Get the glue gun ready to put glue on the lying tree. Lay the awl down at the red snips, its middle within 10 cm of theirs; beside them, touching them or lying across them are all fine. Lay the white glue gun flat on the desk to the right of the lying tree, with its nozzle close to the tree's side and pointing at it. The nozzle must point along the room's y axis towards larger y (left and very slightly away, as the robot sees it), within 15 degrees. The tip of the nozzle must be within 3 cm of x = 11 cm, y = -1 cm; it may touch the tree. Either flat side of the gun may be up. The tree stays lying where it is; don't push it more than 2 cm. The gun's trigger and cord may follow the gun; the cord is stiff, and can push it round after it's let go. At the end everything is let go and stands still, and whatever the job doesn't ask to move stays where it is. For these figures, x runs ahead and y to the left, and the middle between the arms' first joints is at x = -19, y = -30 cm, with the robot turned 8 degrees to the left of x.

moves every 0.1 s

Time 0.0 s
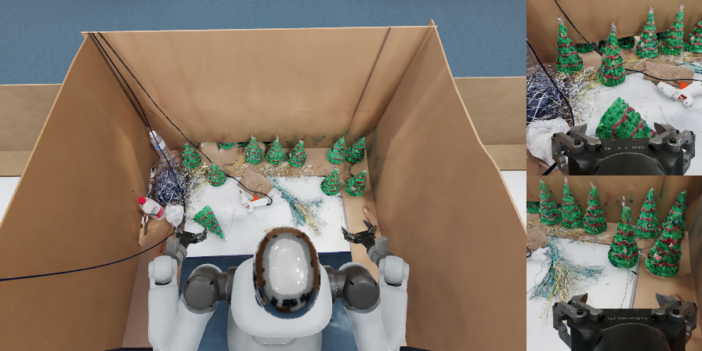C563 R593807352479559578597501526102e587767205 L419808349518556581597501477102e423759202

R495501502500498501500e501503502
R479503508501494502500e504511509
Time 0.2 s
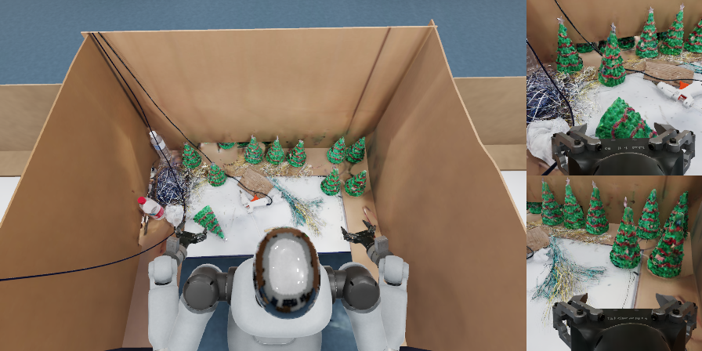C563 R591807352476559577596502528102e587768206 L419808349518556581597501477102e423759202

R459506516502487504500e507521519
R438506522503480506500e511530530
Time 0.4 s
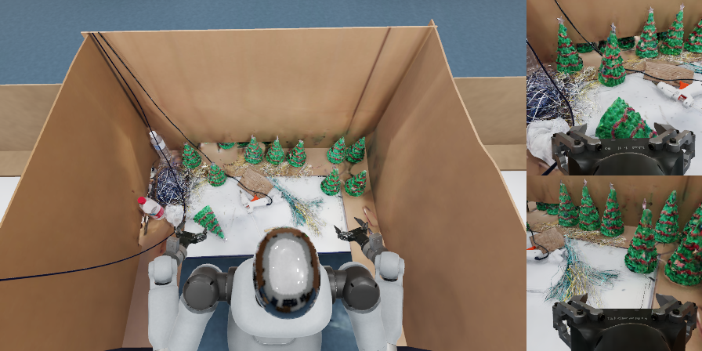C563 R581808356466557575592504539102e588773210 L419808349518556581597501477102e423759202

R425505523503476506500e514535540
R415504519503471505500e516537548
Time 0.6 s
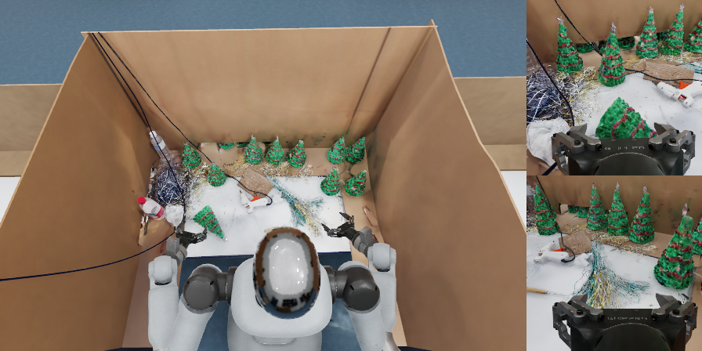C563 R564809360450554568583507555102e591780219 L419808349518556581597501477102e423759202

R411504513503467503500e517535556
R415506505503466499500e518532562
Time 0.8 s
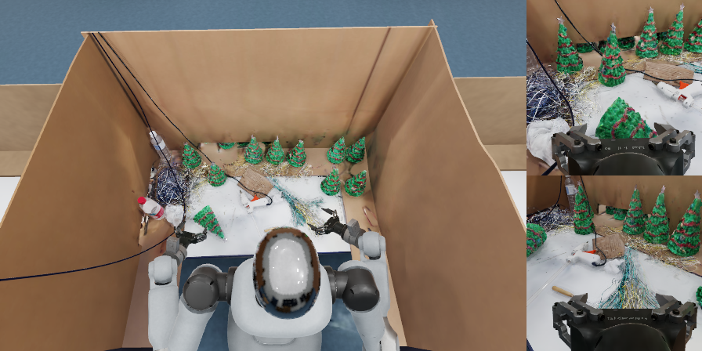C563 R546811361435553555567506574102e595787231 L419808349518556581597501477102e423759202

R423509496502465496500e518525564
R436512488500466493500e518519564
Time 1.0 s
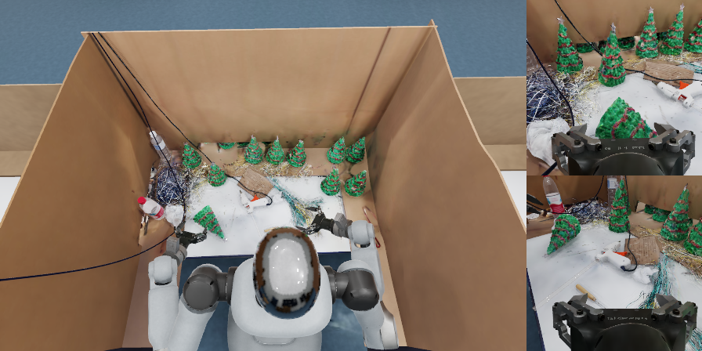C563 R530813359425555537546504588102e598792243 L419808349518556581597501477102e423759202

R453515485500469490500e517513562
R469516485500473489500e515507554
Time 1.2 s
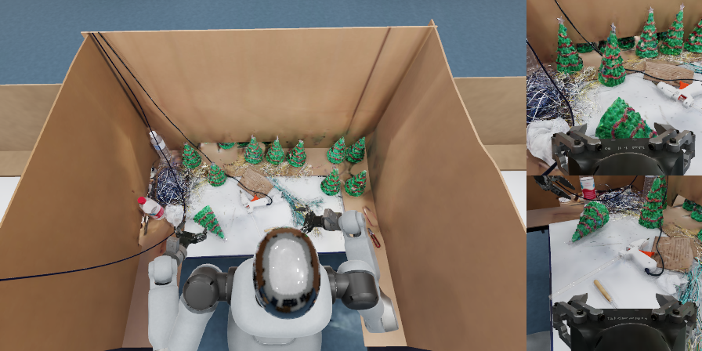C563 R522816355424561520527501596102e602794255 L419808349518556581597501477102e423759202

R482516487499478489500e513502546
R491513490499484491500e510500535
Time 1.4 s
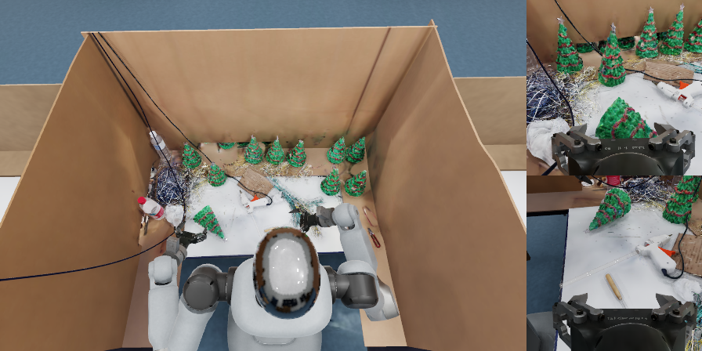C563 R518819352426567509513500599102e604795264 L419808349518556581597501477102e423759202

R497508494500490495500e506499520
R500504498500496498500e503499508
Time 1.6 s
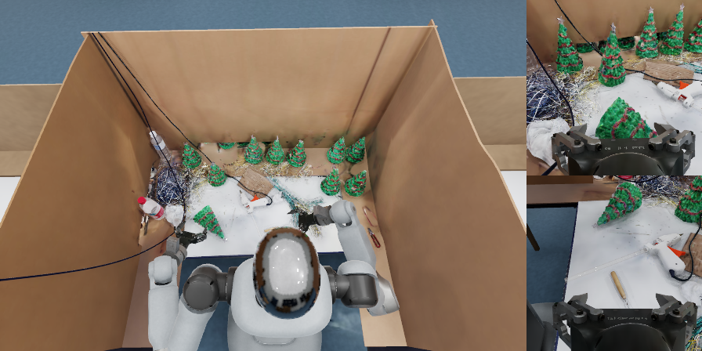C563 R518821351427569505507500600102e605795267 L419808349518556581597501477102e423759202

R501502500
hold
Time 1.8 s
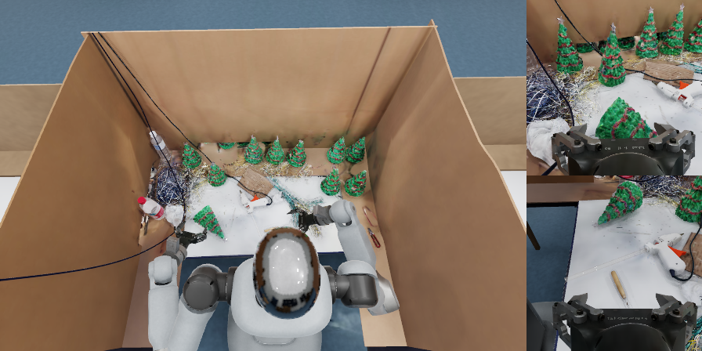C563 R518821351428569505507500600102e605795267 L419808349518556581597501477102e423759202

hold
hold
R495507500500500499460
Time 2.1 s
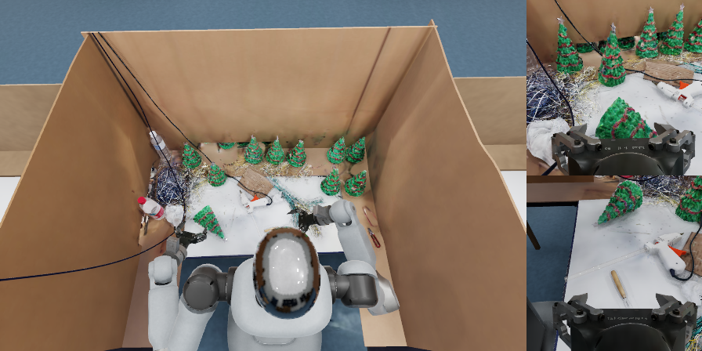C563 R518821351428569505507500600098e605795268 L419808349518556581597501477102e423759202

R490512500500500499460
R480519500499500500460e506497505
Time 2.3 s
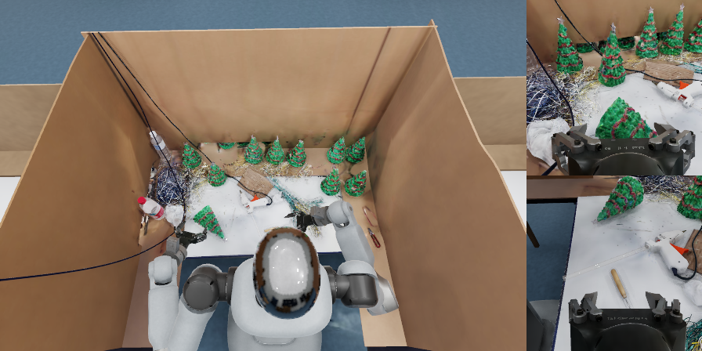C563 R515824352428570505507500600069e605795268 L419808349518556581597501477102e423759202

R475524501499500501470e507497508
R485519497499499500482
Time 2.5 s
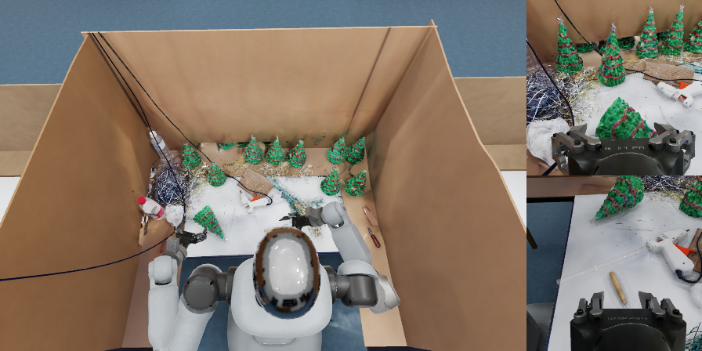C563 R511829352428570505507500600050e606794270 L419808349518556581597501477102e423759202

R487516498500500500491
R484518501
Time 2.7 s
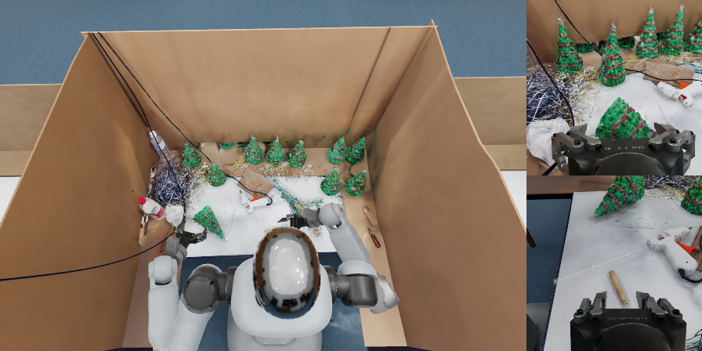C563 R508832352429570506507500600045e605795270 L419808349518556581597501477102e423759202

R484519498e500500505
R488517499e504498507
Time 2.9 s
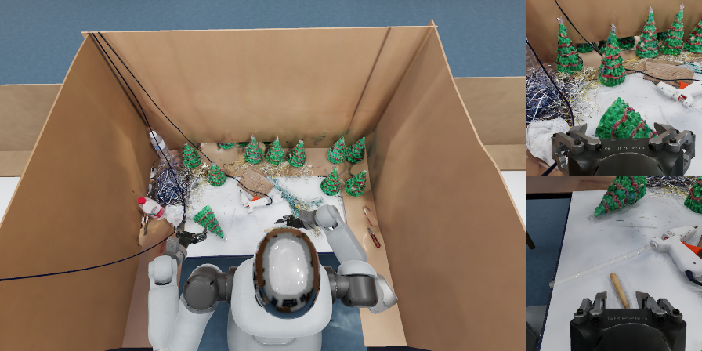C563 R505836352428569506508500600045e604795270 L419808349518556581597501477102e423759202

R494514499
R494509499
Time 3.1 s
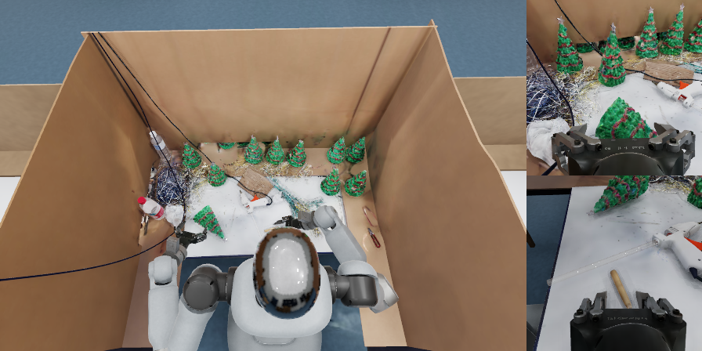C563 R504838352429570505507500600045e605795271 L419808349518556581597501477102e423759202

R496504500500500500460
R498501500500500500460
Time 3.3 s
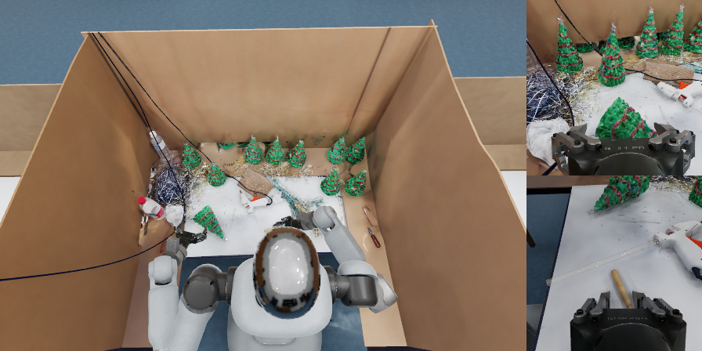C563 R504839352429570505507500600024e604795271 L419808349518556581597501477102e423759202

R499499501500500500467
R499499501500500500486
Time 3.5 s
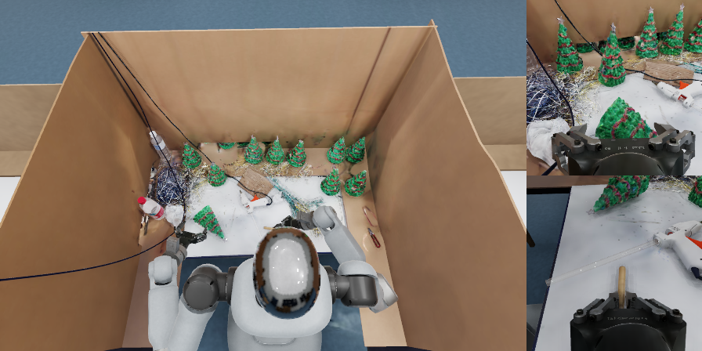C563 R504839352429570505507500600011e604795271 L419808349518556581597501477102e423759202

R499500500500500501490
R499500500500500501490
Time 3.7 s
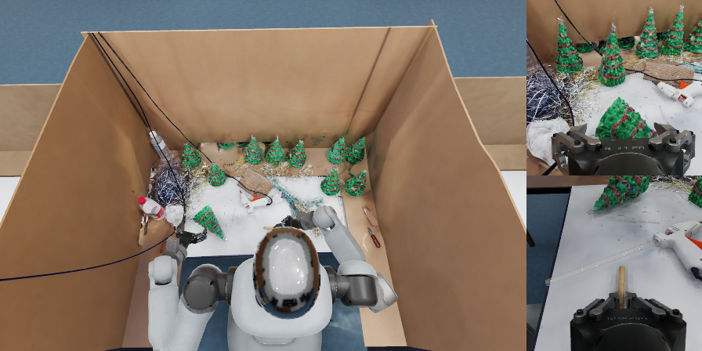C563 R504839352429570505507500600011e604795271 L419808349518556581597501477102e423759202

R499500500500500500490
R499485500
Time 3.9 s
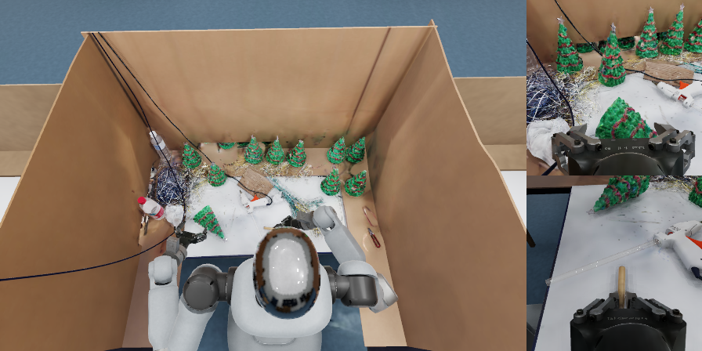C563 R504839351429570505507501600011e605795271 L419808349518556581597501477102e423759202

R498470500
R498459502
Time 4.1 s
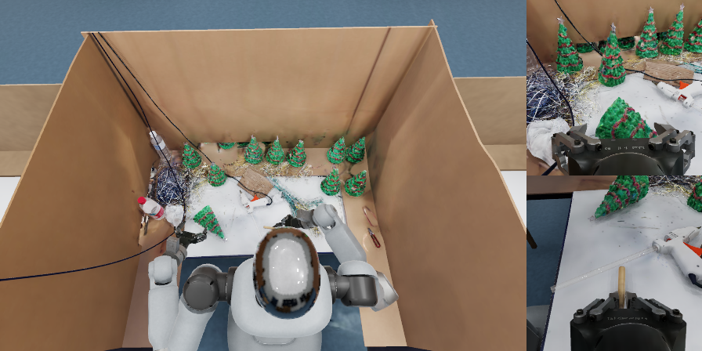C563 R503833351429570504507501600011e605795273 L419808349518556581597501477102e423759202

R499457502
R499473502e510494511
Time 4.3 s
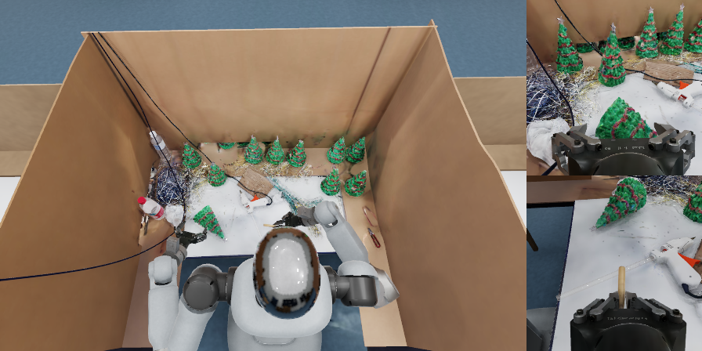C563 R503825352429570505507501600011e607794275 L419808349518556581597501477102e423759202

R499490502e508495506
hold
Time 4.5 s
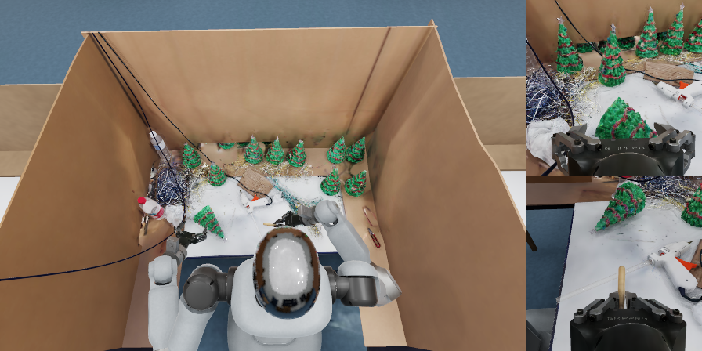C563 R503824352429570505507500600011e608793276 L419808349518556581597501477102e423759202

hold
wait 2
R500498501500502502490e499501496
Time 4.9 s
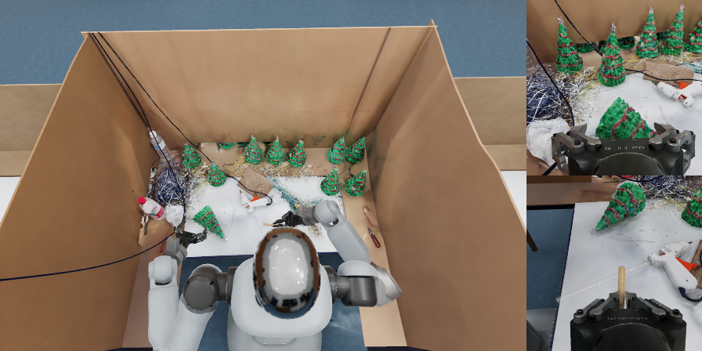C563 R503824352428570505508500600011e608793276 L419808349518556581597501477102e423759202

R501495505499506505490e497502486
R506492511499513508490e494503473
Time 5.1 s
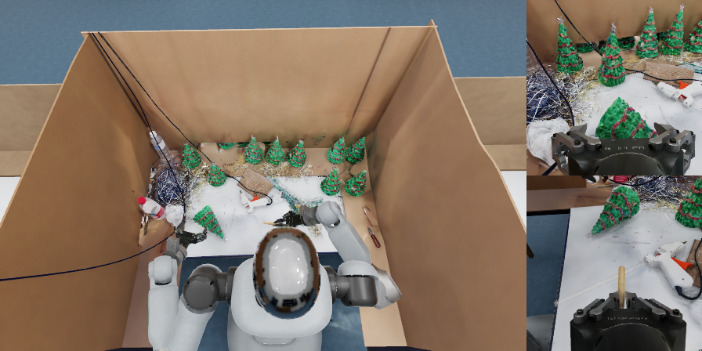C563 R504823354426567509514501599011e607793272 L419808349518556581597501477102e423759202

R514489518499520511490e490503458
R528491520498526512490e487500445
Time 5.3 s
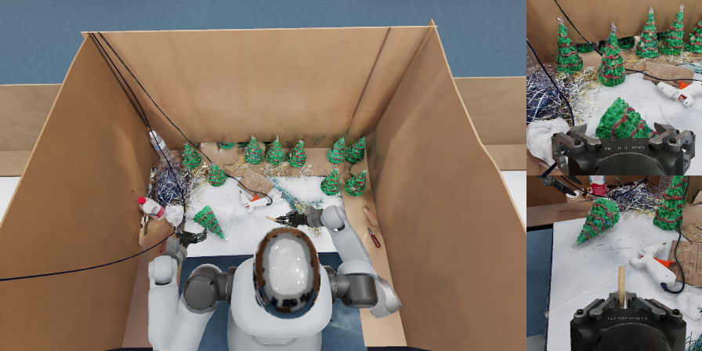C563 R508820359423560521529504595011e605794263 L419808349518556581597501477102e423759202

R546495522497531511490e485495436
R567501520496535508490e484488431
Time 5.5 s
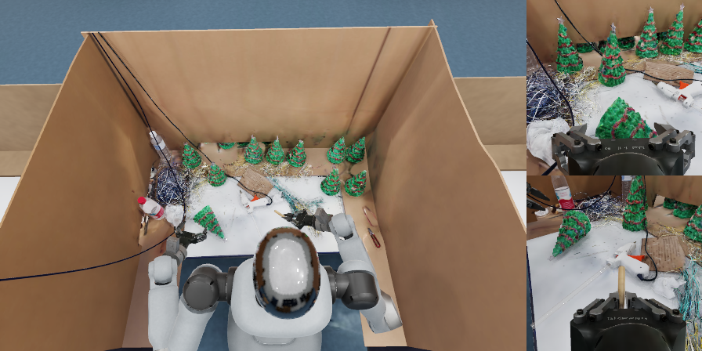C563 R519819364426555538551509586011e603792250 L419808349518556581597501477102e423759202

R587508513495538505490e483479427
R605514501494540501490e483470426
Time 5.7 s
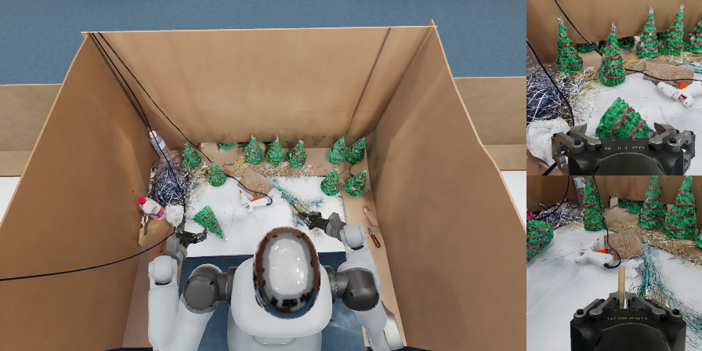C563 R538821367437555556572514568011e599788235 L419808349518556581597501477102e423759202

R617517487494539497490e483462429
R621515473494537494490e484457435
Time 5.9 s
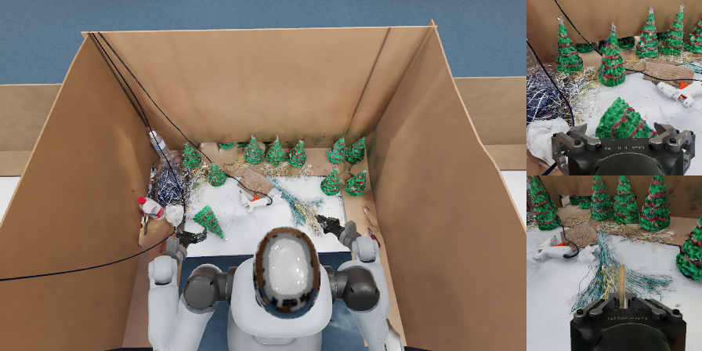C563 R563824364456558568589514544011e596780222 L419808349518556581597501477102e423759202

R618511462493533491490e484454443
R606505455493528489490e486455454
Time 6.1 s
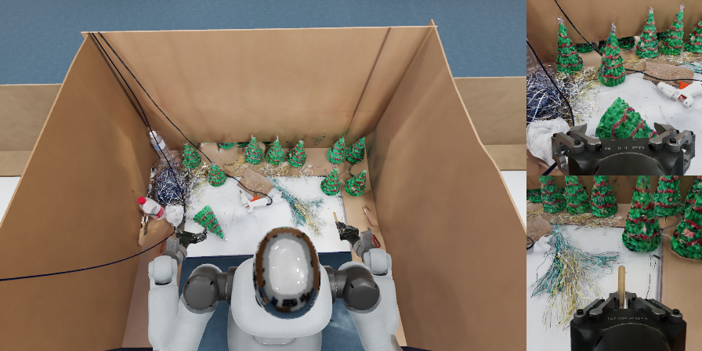C563 R587826356477564573597510522011e593771211 L419808349518556581597501477102e423759202

R589498457494523490490e488460464
R565496464495517492490e491468474
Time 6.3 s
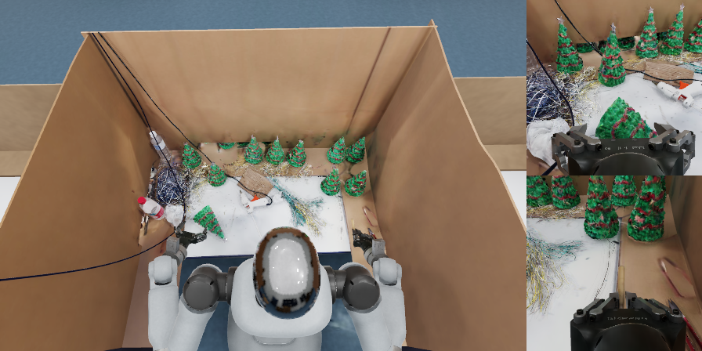C563 R604826348493568573600504507011e591764204 L419808349518556581597501477102e423759202

R539496477497509494490e495480485
R514497490499503497490e497491494
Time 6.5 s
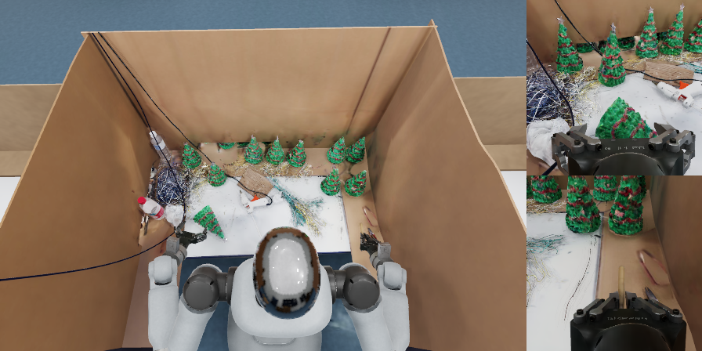C563 R611826344499570572600500502011e591760202 L419808349518556581597501477102e423759202

R503498498
hold
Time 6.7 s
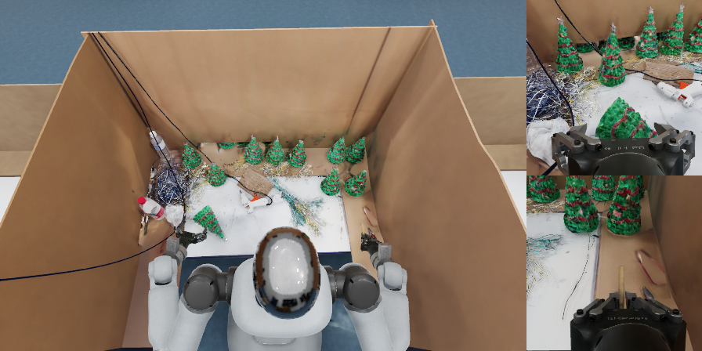C563 R611825344499570572600500501011e590760202 L419808349518556581597501477102e422759202

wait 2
R500505500 L503499502500504501500
R500510500 L505498504500507503500
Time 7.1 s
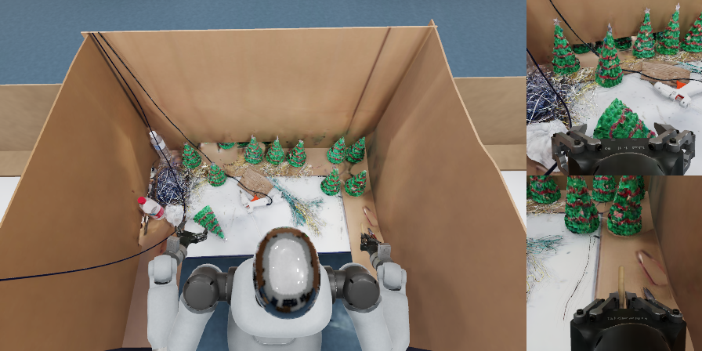C563 R611826344499569572600500501011e591760202 L420808350521556580596502473102e420759203

R501520499e510496502 L507496508499512506500
R501526499e513496503 L511495510499516507500e450480519
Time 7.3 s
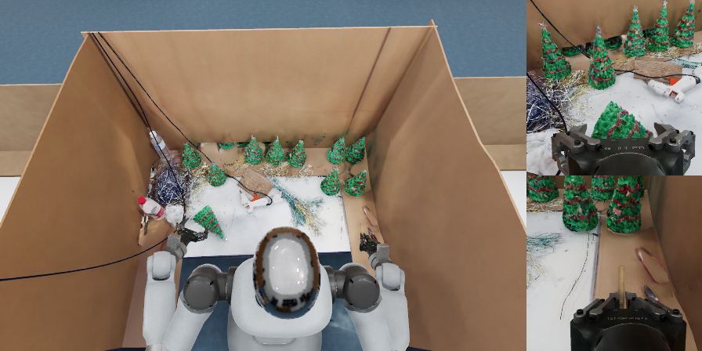C563 R611830345500569573600500501011e592760202 L422806352527558577593506463102e413757206

R499526497 L511494512499517507493e447476523
R500522497 L511497510499517507493
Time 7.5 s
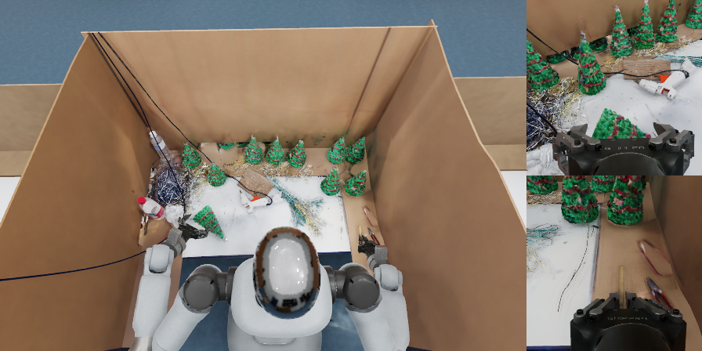C563 R611834344499569572600500501011e593760203 L425805354533560573587510452099e402752211

R501514499 L511496511499517507492
R501509499 L511496511499517508500
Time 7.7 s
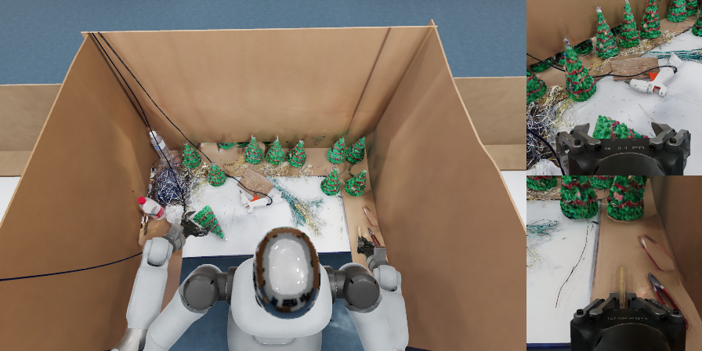C563 R611837344499569572600500501011e594760203 L428804356539562568579514441094e394750218

R501504500500500501522e510495501 L511495512500517508495e461478534
R501502500500500501522e512493501 L511496512499517507500e463476537
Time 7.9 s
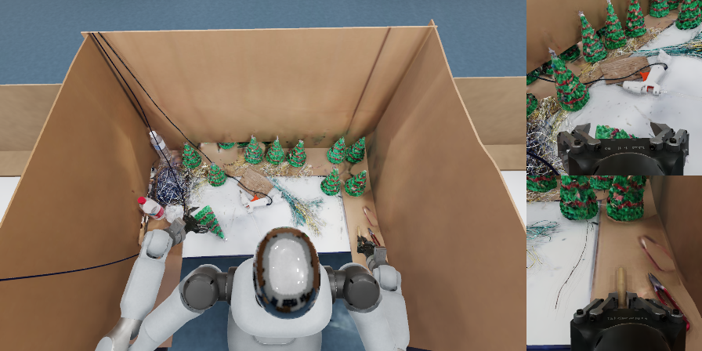C563 R611837344499569572600501501019e595760203 L431803359544565562570518431092e386746225

R501502499499500500518 L510499511498517507495
R501502499500500500506 L510498512499516507500
